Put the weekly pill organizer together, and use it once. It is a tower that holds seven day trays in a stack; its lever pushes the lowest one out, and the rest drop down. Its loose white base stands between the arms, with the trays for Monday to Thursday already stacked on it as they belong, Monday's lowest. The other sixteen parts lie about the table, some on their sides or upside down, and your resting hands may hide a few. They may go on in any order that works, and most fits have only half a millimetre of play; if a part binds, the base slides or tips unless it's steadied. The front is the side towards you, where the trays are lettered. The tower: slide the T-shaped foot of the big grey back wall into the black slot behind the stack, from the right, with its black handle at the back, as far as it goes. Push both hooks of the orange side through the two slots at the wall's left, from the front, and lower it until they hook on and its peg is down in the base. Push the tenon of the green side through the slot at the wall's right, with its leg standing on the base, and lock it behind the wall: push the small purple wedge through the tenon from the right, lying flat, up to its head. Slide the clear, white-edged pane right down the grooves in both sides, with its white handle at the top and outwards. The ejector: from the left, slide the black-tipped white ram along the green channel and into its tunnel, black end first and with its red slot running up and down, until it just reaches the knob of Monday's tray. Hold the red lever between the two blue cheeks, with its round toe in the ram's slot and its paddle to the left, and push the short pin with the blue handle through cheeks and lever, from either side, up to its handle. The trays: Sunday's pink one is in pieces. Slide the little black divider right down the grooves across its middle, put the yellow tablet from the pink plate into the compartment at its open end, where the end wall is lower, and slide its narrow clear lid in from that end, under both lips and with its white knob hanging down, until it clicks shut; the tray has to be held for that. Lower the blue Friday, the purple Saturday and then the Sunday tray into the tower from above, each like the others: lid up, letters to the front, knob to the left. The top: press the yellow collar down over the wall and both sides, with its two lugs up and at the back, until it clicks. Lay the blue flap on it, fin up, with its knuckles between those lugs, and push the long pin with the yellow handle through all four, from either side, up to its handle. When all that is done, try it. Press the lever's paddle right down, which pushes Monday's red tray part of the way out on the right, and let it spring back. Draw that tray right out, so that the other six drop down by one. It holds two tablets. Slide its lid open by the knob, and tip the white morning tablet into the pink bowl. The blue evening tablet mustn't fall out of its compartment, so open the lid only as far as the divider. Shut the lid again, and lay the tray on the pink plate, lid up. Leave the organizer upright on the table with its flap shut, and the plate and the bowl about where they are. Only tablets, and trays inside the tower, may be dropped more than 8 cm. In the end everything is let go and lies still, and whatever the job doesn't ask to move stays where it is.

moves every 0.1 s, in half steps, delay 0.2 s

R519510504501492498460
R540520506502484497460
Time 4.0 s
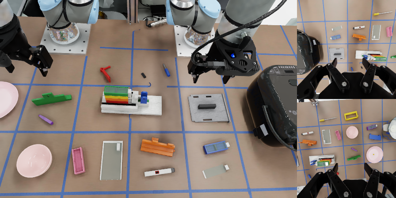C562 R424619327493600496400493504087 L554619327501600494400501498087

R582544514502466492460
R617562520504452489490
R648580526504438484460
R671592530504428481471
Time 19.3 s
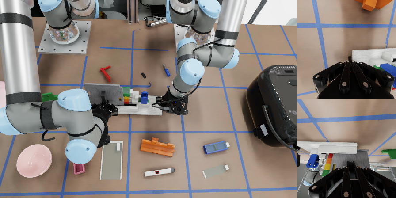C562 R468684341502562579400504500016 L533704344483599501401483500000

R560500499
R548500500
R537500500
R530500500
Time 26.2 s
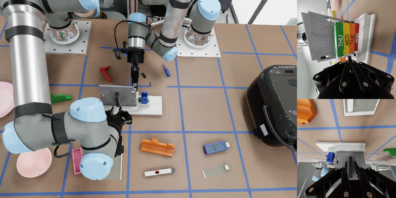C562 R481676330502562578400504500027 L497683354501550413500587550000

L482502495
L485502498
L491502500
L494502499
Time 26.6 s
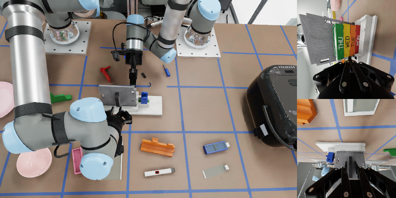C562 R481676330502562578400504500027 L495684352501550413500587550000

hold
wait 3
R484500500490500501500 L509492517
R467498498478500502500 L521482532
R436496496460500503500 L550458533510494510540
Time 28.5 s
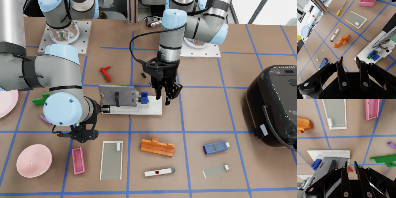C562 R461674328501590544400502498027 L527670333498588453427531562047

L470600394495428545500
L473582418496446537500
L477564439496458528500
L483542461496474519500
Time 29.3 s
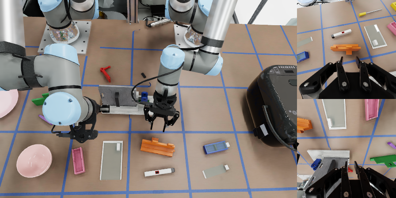C562 R461674328501590544400503498027 L523688313492587452402501517047

hold
hold
hold
hold
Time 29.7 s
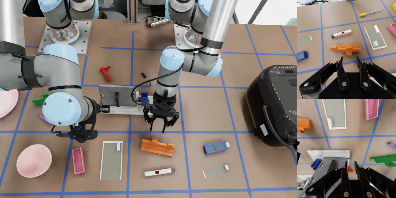C562 R461674328501590544400503498027 L523689312492587451401500516047

L500516491
L498532483
L497552473
L496568466
L496566466
L497562469
L500548475
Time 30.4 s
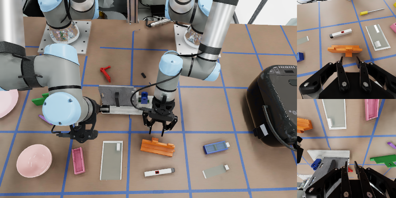C562 R461674328501590544400503498027 L522694309492587451401500516047

L501534482
L501522489500500500494
L501512494500500500494
L502508497500500500460
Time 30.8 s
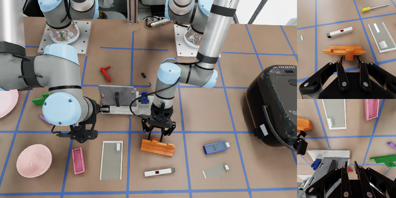C562 R461674328501590544400503498027 L522700306492587451401500516047

L502504497500500500460
L501502498500500500460
L503500499500500500460
L503500499500500500468
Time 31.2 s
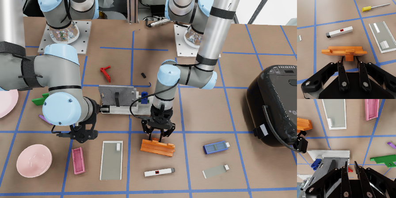C562 R461674328501590544400503498027 L522701306492587451401500516036

L502500501500500500471
L500500500500500500471
L500500500500500500471
hold
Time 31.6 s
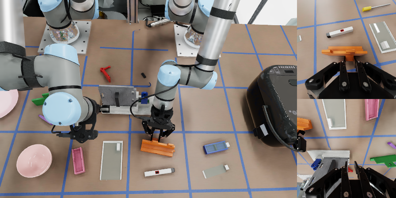C562 R461674328501590544400503498027 L522701305492587451401500516029

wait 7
R484498507494492490500 L500480500
R470496513489482478500 L500460500
R437490527476462457500 L504418509511506501490
R408486538463446438500 L508382518519512504490
R391484551446426424500 L515356538540524511490
R383482561431412415500 L523342557557536516490
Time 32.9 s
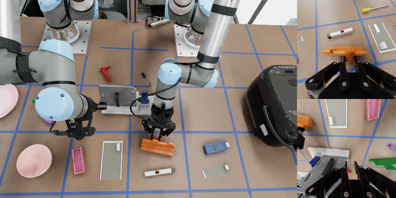C562 R457674330506591541401511490027 L522697306491588452401500517029

R414480571414400413500 L525338574572542522490
R449478579399394414500 L526336588583546528490
R500478582391394421500 L519342600590544532490
R541476583385398427500 L512344610595542535490
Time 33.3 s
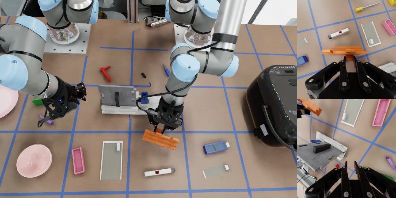C562 R445672337527593523419535454027 L524681311482595474405490528029

R564478575392410439500 L499352621599540540490
R573480566400424453500 L488356628604540544490
R563484551420444467500 L468370638599546556490
R552488538438460476500 L451380645594550566490
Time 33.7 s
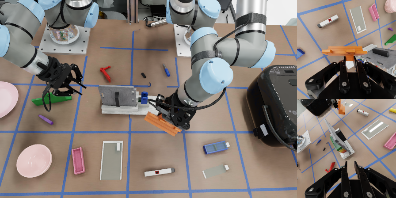C562 R447669346552586500457526413027 L526665322469594512413467536029

R535490524458476485500 L433398648583554581490
R522494514474486493500 L418416647572552593490
R509496508486492497500 L411458634565546601490
R505498503492496498500 L408496623562542601490
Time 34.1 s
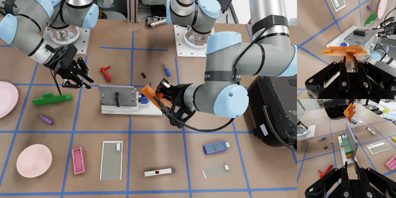C562 R454668352562577488477503403027 L521652339455572554433434533029

L416540602560534593490
L425572582559528583490
L438584557551522565490
L446586539544516552490
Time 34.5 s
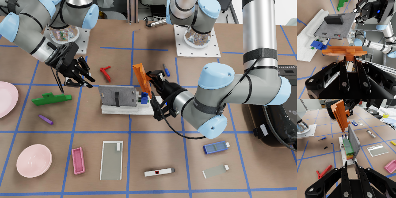C562 R455668352564576486479499402027 L510651355446533578472406520029

L457570515531510535490
L464556498520506522490
L474536493512504511490
L483520493506502506490
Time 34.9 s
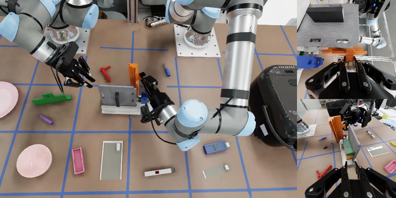C562 R455668352564575485479499402027 L504661360448505585496400503029

L491510495
L495504497
hold
hold
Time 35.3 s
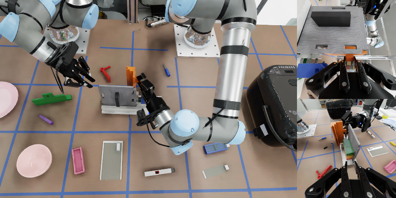C562 R455668352564575485479499402027 L501664359449500586500400500029

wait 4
L501502494
L501502489
L497502489
L494502490
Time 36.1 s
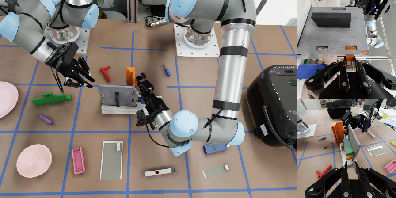C562 R455668352564576486479499402027 L501664359449500586500400499028

L496500491
L496498491
L499498490
L500500488
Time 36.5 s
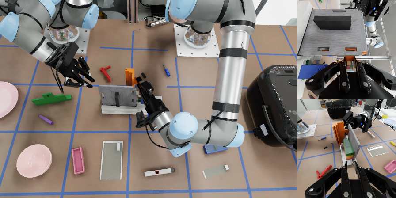C562 R455668352564576486479499402027 L500664358449500586500400499028

L501500487
L501500487
L501500489
L501500494
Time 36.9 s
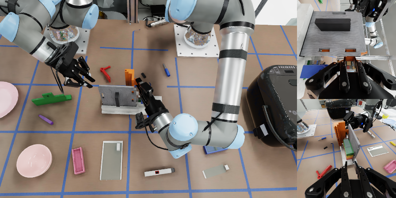C562 R455668352564576486479499402027 L500664356449500586500400499028

L502500497
hold
hold
hold
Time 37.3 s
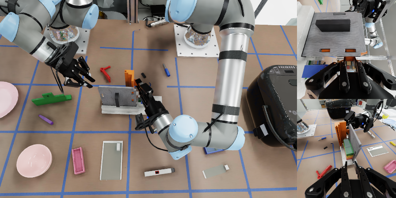C562 R455668352564576486479499402027 L500664355449500586500400499028

L501500494
L500500491502502501490
L501500487
L500500484504502500490
L499498481
L499498481504500500490
L498498483
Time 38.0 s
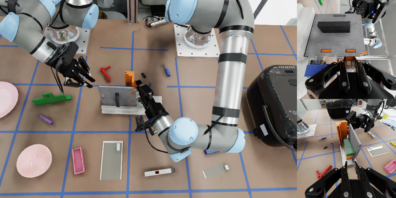C562 R455668352564576486479499402027 L500664354450499586500400499028

L500498484504500500490
L500500488
L499500493
L500500496
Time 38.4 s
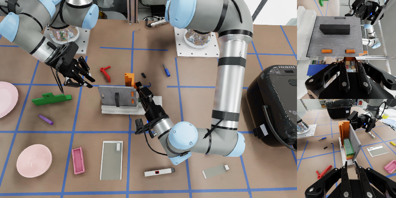C562 R455668352564576486479499402027 L500664351450497586500400497028

hold
hold
hold
hold
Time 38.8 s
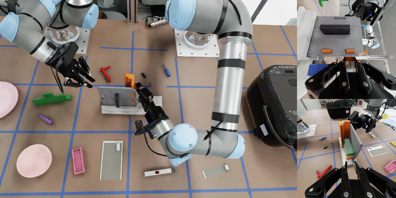C562 R455668352564576486479499402027 L500664351450496586500400496028

L498504499
L500508500
L500512500
L500514500
L500512500
L500508500
L500506500
hold
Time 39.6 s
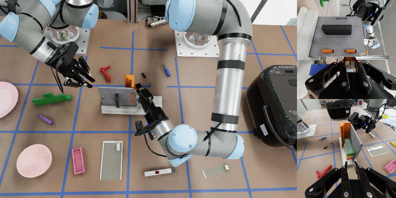C562 R455668352564576486479499402027 L500665351450497586500400496028

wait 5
L500500504498500499490
L500502504496500500490
L500506504
L500506504
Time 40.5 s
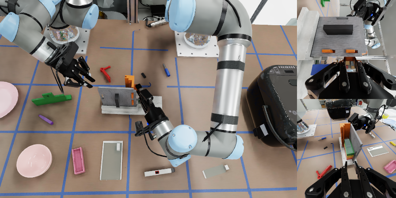C562 R455668352564576486479499402027 L501666351450497586500400496028

L501508503
L501510503
L499508502
L500506500
